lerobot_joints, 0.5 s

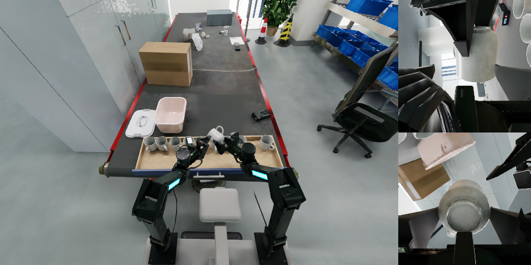R joints 13 108 53 56 -34 26, 467 -34 249, 68 74 0, -66 61 44, 76. L joints -18 99 46 53 25 -82, 436 26 270, 73 -68 0, 9 10 -99, 87. Camera -66 53 959, 64 3 -77, 1 -100 -3
{"right_j1.pos": 13.2, "right_j2.pos": 108.1, "right_j3.pos": 52.8, "right_j4.pos": 55.5, "right_j5.pos": -34.4, "right_j6.pos": 26.1, "right_grip.pos": 86, "left_j1.pos": -17.6, "left_j2.pos": 98.6, "left_j3.pos": 46.2, "left_j4.pos": 52.6, "left_j5.pos": 24.9, "left_j6.pos": -81.8, "left_grip.pos": 99}

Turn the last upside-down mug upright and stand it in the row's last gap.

{"right_j1.pos": 13.1, "right_j2.pos": 107.3, "right_j3.pos": 53.5, "right_j4.pos": 57.2, "right_j5.pos": -35.2, "right_j6.pos": 25.7, "right_grip.pos": 38, "left_j1.pos": -17.6, "left_j2.pos": 98.6, "left_j3.pos": 46.2, "left_j4.pos": 52.6, "left_j5.pos": 24.9, "left_j6.pos": -81.9, "left_grip.pos": 100}
